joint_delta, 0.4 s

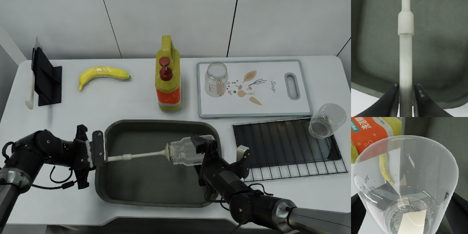R joints 61 93 -35 51 -29 70, 267 -11 137, 71 48 -51, -55 -8 -83, 76. L joints 3 75 -42 -25 52 100, 243 243 134, 21 -31 -93, -97 -14 -17, 15. Camera -5 0 869, 46 6 -89, 3 -100 -5

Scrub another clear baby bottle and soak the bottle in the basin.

R500500500500500500479 L552490502491529552485
